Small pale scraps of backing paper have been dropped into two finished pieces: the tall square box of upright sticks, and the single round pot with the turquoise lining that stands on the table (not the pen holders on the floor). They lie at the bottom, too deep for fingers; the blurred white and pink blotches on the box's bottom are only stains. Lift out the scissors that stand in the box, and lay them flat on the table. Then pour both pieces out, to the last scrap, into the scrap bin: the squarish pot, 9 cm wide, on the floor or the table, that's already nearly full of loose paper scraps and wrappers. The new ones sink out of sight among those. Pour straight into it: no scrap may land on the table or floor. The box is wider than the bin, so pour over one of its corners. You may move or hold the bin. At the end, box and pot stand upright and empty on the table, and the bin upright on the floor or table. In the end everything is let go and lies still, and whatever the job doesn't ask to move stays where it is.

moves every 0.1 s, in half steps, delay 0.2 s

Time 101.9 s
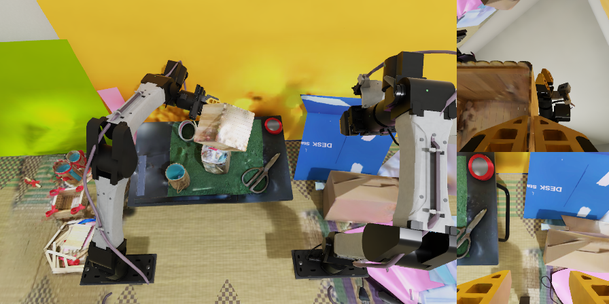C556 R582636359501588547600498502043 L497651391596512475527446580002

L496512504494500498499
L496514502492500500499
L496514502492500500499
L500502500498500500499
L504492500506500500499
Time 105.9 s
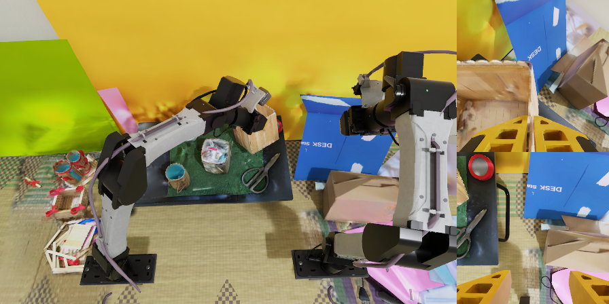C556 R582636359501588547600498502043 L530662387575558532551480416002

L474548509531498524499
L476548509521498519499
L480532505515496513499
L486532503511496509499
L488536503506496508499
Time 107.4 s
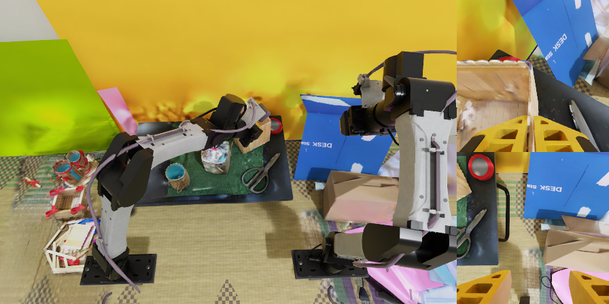C556 R582636359501588547600498502043 L527674389570557542550503413002

L486542501499494510499
L486542501499494510499
L486540501499494510499
L486540503499494510499
L488540501499496510499
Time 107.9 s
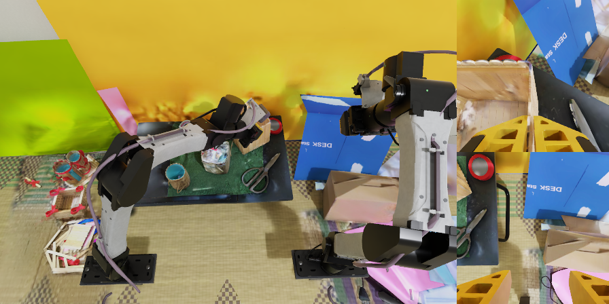C556 R582636359501588547600498502043 L527675389570558542550503413002

L488540501499496510499
L488540501499494510499
L488540501499494510499
L488540501499494510499
L488540501499496510499
L488540501499496510499
L490534501498496508499
L490534501496496508499
L490534501496496508499
L490534501496496508499
L490534501496496508499
L490534501496496508499
L490532501496496508499
L490532499496496506499
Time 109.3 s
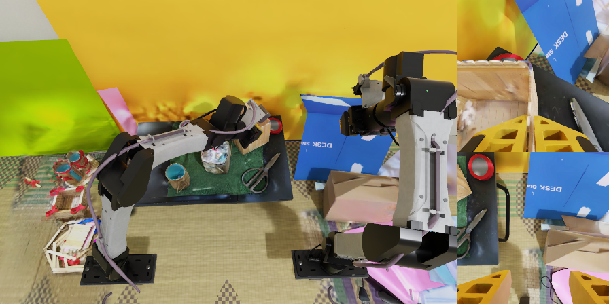C556 R582636359501588547600498502043 L527675389570558543550504413002

L492530498496498506499
L492528498496498506499
L492528498494498504499
L492526498494498504499
L494510498496498502540
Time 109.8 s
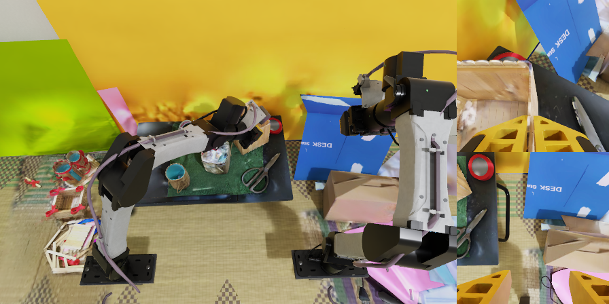C556 R582636359501588547600498502043 L527676389569558543550506413002

L498492496500500500540
L504450498506500494540
L510408499513500485540
L474384493515506483540
L437362485517514481525
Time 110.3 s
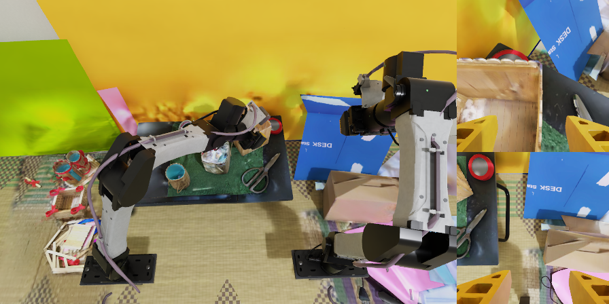C556 R582636359501588547600498502043 L527677389568559543550506414069

L415372474517518483510
L406402473513520485500
L416442464508524492500
L448464467504522494500
L450466465504522494500
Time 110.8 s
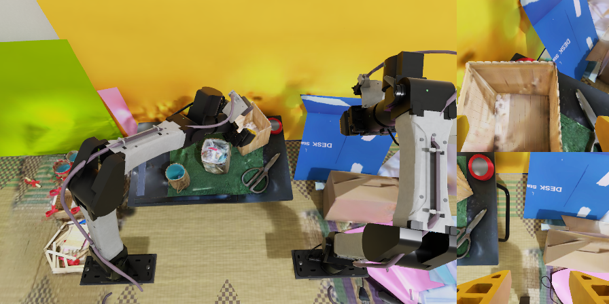C556 R582636359501588547600498502043 L511663387573553543546508412094

L440464459506522492500
L424462456506522492500
L444458465508518492500
L448460463508520492500
L442468457508520492500
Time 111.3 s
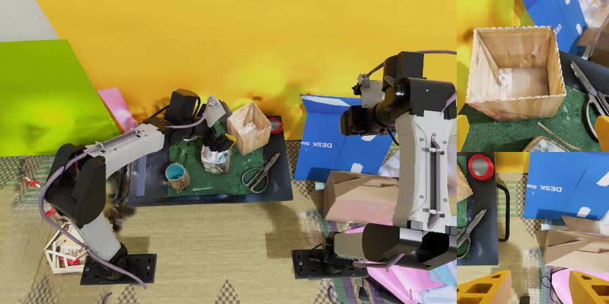C556 R582636359501588547600498502043 L497665384576554537540506409094

L427474454506520492500
L448468463508518492500
L452468460509518489500
L446474455509520489500
L429480450507518490500
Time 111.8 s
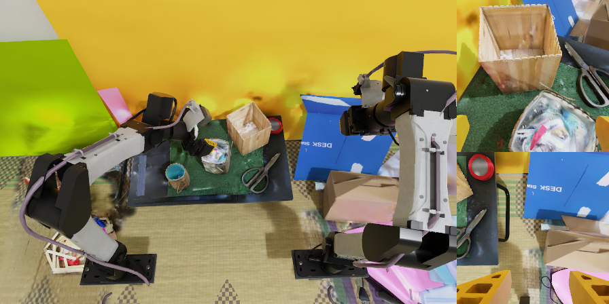C556 R582636359501588547600498502043 L485666379579553531534505406094

L452474460509516489500
L456474458511518489500
L449480453511518489500
L435486447511518487500
L458478458513516487500
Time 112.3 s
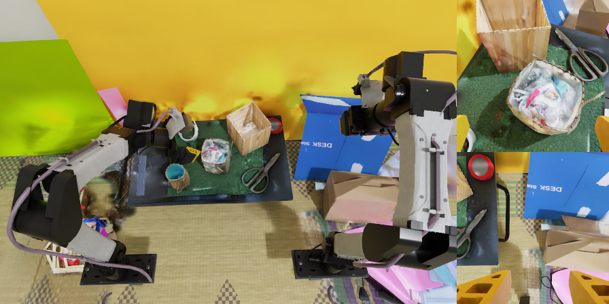C556 R582636359501588547600498502043 L471669373581553527530503405094

L462480458517516485500
L455484452515514485500
L441492445513514485500
L464484460515514487500
L468486462523512485500
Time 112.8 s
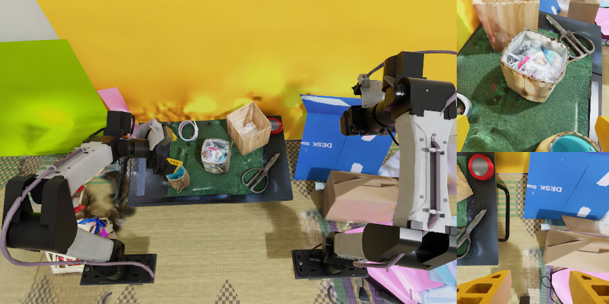C556 R582636359501588547600498502043 L458673365583550524527500404094

L462494454521510483500
L457500452517508483500
L462506458523508481500
L464516462527508481500
L472518465521506483500
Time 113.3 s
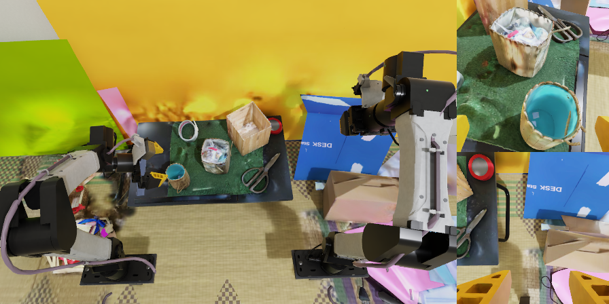C556 R582636359501588547600498502043 L448678358586545525526503404094

L483528477523506483500
L491530488523504485500
L493534490519502483500
L496524492515500485500
L498504496513500485500
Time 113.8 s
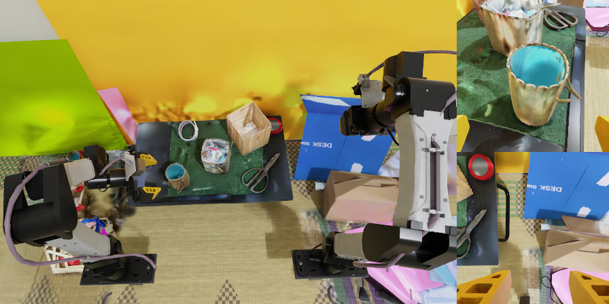C556 R582636359501588547600498502043 L442689353588538527525508404094

L508496500511500487500
L514494505509500487500
L518496503503500488500
L518492497495500486500
L520488497493500486500
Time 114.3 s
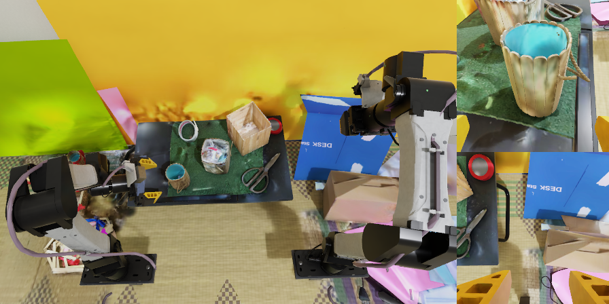C556 R582636359501588547600498502043 L442694354588535530526517405094

L522486499495500486500
L524484499493502488500
L524482495491502486500
L520480497495500488500
L516482495495500490500
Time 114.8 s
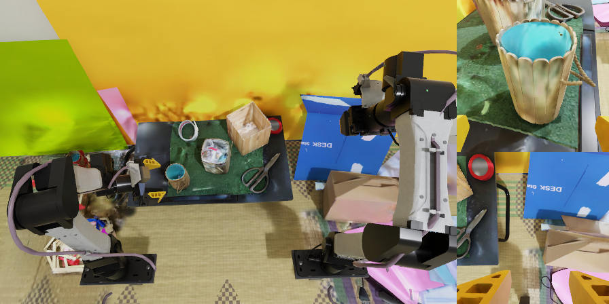C556 R582636359501588547600498502043 L445695354589534530526515405094

L512480493495500490500
L508478498500502492500
L508478498502502494500
L508476498504502494500
L508476498504502494500
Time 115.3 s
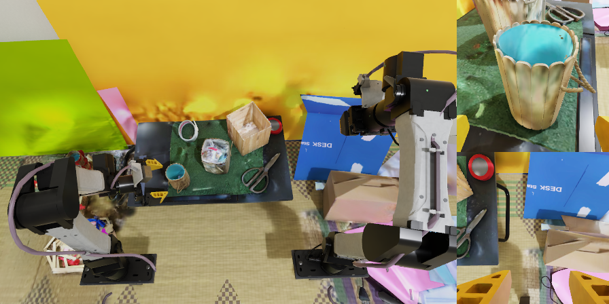C556 R582636359501588547600498502043 L446696354589534530528512405094

L506478498504502494500
L506478498504504494500
L506478498504504494500
L506476500506504494500
L506476504508502496500
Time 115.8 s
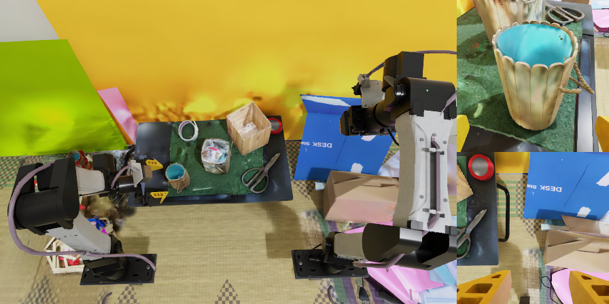C556 R582636359501588547600498502043 L446696354589534529528509404094

L506476504508502496500
L506476502508502496500
L506478500506504494500
L506478498506504494500
L506478498506504494500
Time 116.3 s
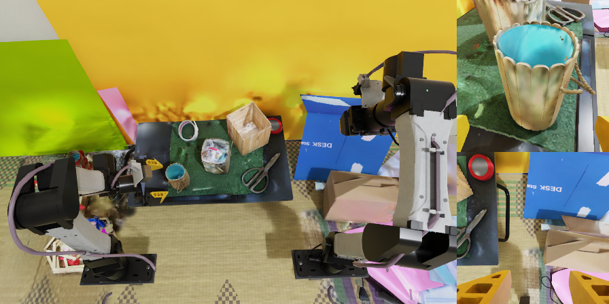C556 R582636359501588547600498502043 L446696354589534530528511405094

L506478500506502494500
L506478500506502494500
L506478498506504494500
L506478496504504494500
L506478498504504494500
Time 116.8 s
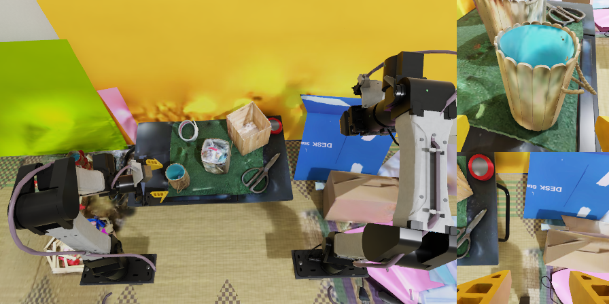C556 R582636359501588547600498502043 L446696354589534530528511405094

L506476502508504496500
L504476502508502496500
L504476502508502496500
L504476502508504496500
L516480505508504496500
L526484509508502496500
L538490506502502494500
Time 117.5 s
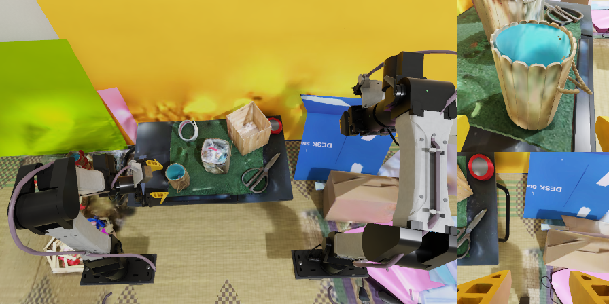C556 R582636359501588547600498502043 L447696354589534530527512405094

L544500498490500493500
L542502500485498491500
L536508498482498491500
L530508496480498493500
L524504499484498495500
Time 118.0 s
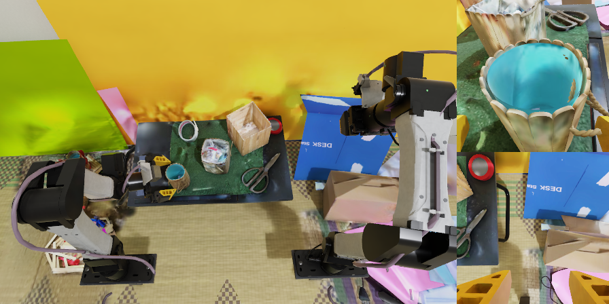C556 R582636359501588547600498502043 L455696357590531531526519405094

L522500499488498495500
L520500499490500495500
L518502497490500495500
L516500499494500496500
L516498499494500496500
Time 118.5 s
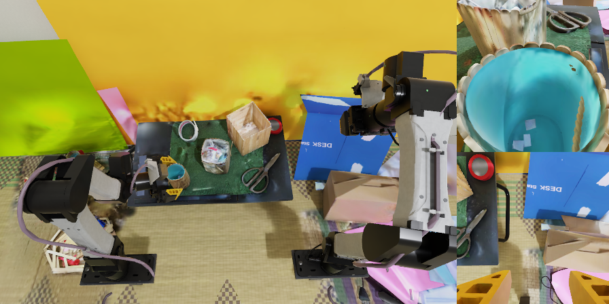C556 R582636359501588547600498502043 L458698358590532531527515405094

L512496497494502496500
L508496496496502496500
L506494496
L506494496
L506492494
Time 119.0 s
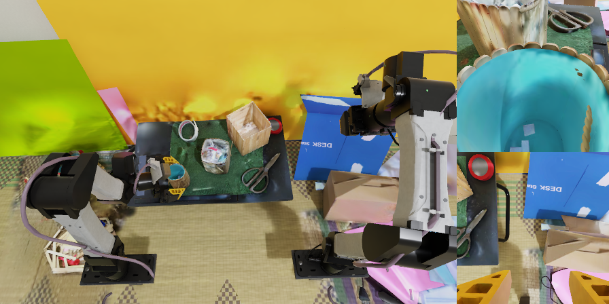C556 R582636359501588547600498502043 L459698358589532531528514405094

L506492494
L506492494
L506492494
L506492494
L506492494
L506492494
L506492496
L506492496
L506492496
L504492496
L504492496
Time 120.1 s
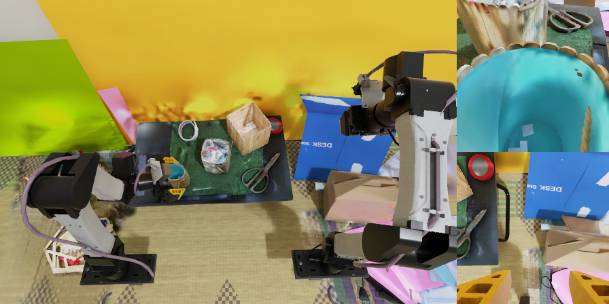C556 R582636359501588547600498502043 L460698358590532531528513405094

L504492498
L504492498
L504492498
L502492498
L502492498
L502492498
L502492498
L502492498
L502492498
L502492498500502498494
L502494498500502498494
L502492500502502498488
L502492500502500500488
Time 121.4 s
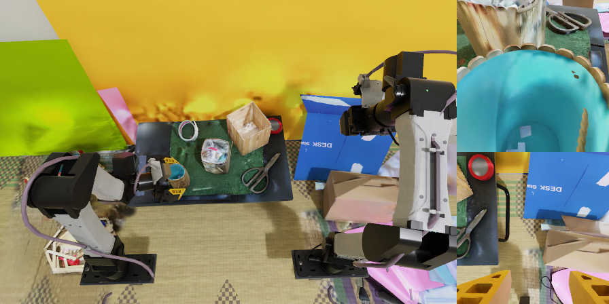C556 R582636359501588547600498502043 L460698358590532530527512405088

L502492500502500500488
L502492502502500500488
L502492502502500500488
L500492502502500500488
L500492502502500500488
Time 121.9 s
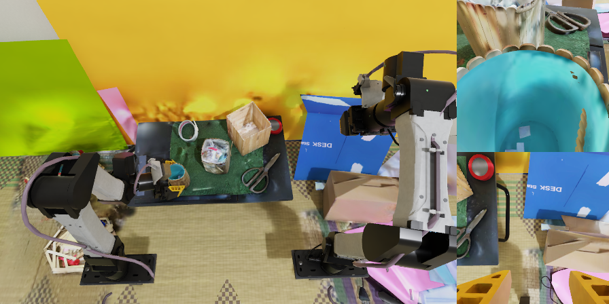C556 R582636359501588547600498502043 L460698358590532530527512404063

L500492502502500500488
L500492502502500500494
L500492502502500500494
L500492502504500500494
L500494502504500500504
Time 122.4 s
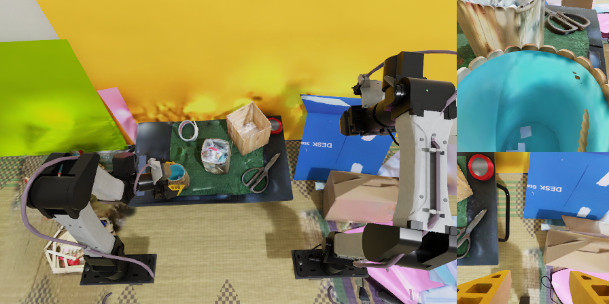C556 R582636359501588547600498502043 L460698357590532529527511404061

L500488500
L498482498
L498462496
L498450496
L499440512511500509500
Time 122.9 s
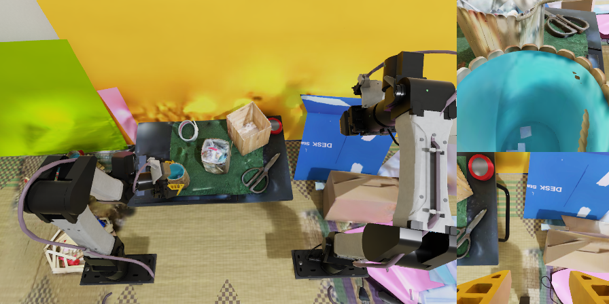C556 R582636359501588547600498502043 L460696357590532529527510404061

L503440528519500519500
L505440552532498532500
L505446562538498540500
L501454566538496546500
L498458568541496550500
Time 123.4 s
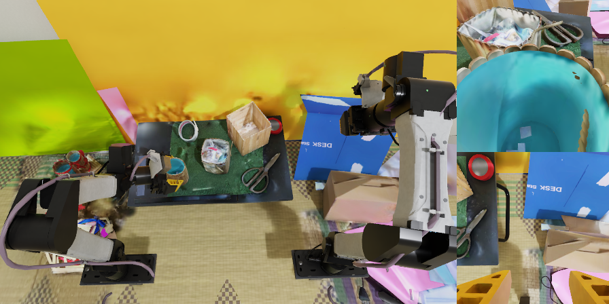C556 R582636359501588547600498502043 L461686357586542529525514404061

L496458568541496552500
L496458568539496552500
L495456566537498552500
L495456566537498552500
L499456564537498552500
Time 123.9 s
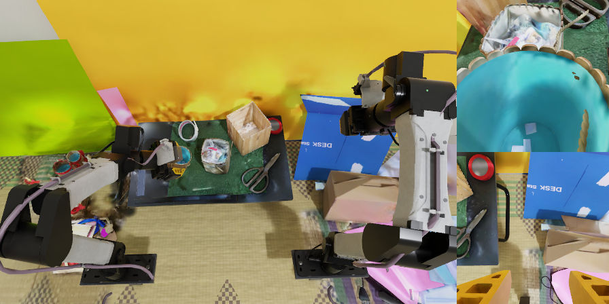C556 R582636359501588547600498502043 L463679366569562536515537408061

L501460562535498552500
L505468560531498554500
L505472560529496555500
L509476560529496555500
L509476558529496555500
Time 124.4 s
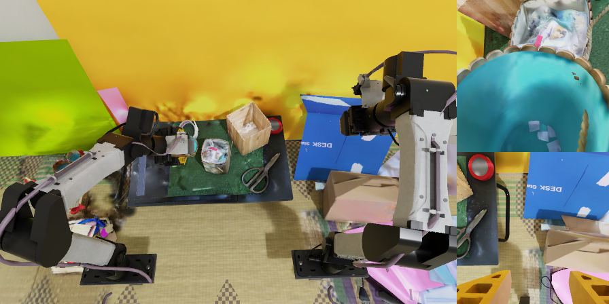C556 R582636359501588547600498502043 L467673373549574545497553415061

L511480556529496553500
L509486552527494551500
L502490544522494539500
L500492540520494535500
L502490536518494531500
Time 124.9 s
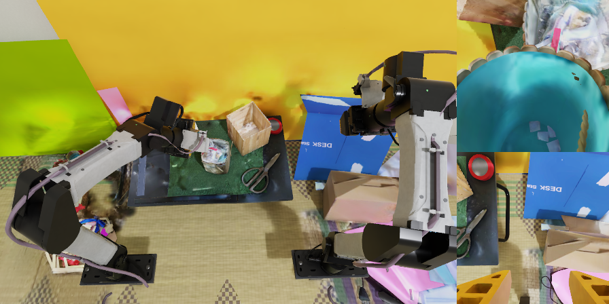C556 R582636359501588547600498502043 L471671378529579554480561423061

L508490534518496531500
L506492532515496527500
L504492530515496527500
L504494530516496529500
L505492528515496527500
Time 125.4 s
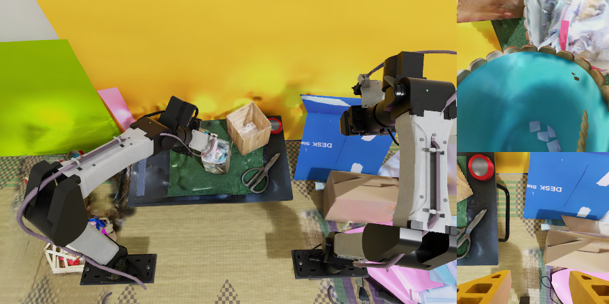C556 R582636359501588547600498502043 L473671380518579559471561427061

L503492526513496523500
L497492522511496517500
L497490522511496511500
L499490520508496508500
L501492518506496506500
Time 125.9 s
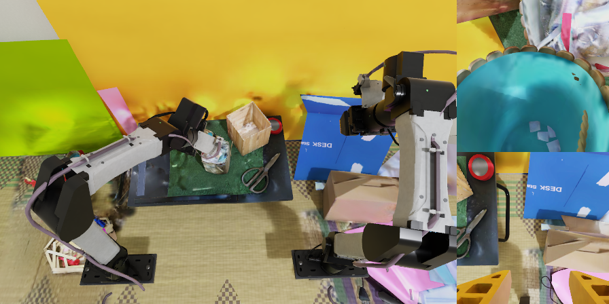C556 R582636359501588547600498502043 L474672381510578562464561429061

L501492518506498506500
L503492518506498504500
L503492518506498504500
L503492518506498504500
L503492518506498504500
L503492518506498504500
L503492516504498504500
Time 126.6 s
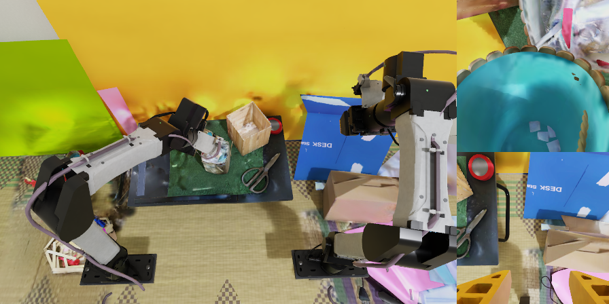C556 R582636359501588547600498502043 L474672382509577563464561430061

L503494512
L500496506
hold
hold
hold
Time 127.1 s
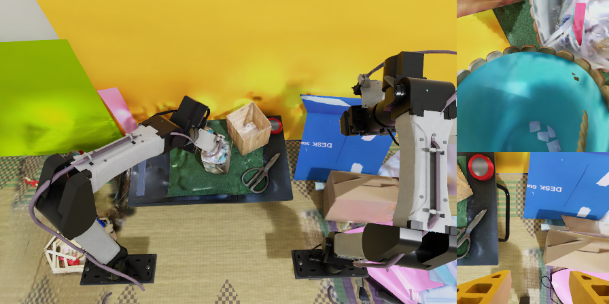C556 R582636359501588547600498502043 L474671383507576564464562431061

L502498502502500504500
L502496504504500508500
L504496504507500516500
L504494506507500520500
L502496504509500526500
L498496504509500528500
L496498500512500529500
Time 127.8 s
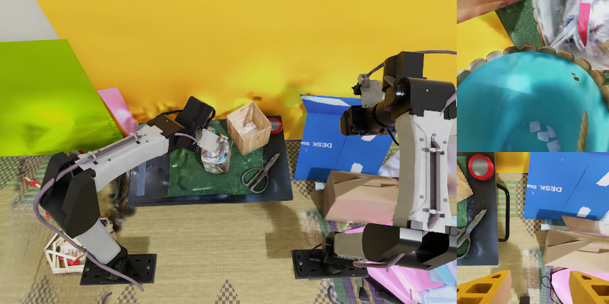C556 R582636359501588547600498502043 L476670384502574567458561433061

L494498500512498531500
L494496500514498531500
L494494502514498531500
L494490500514498531500
L496488502514498531500
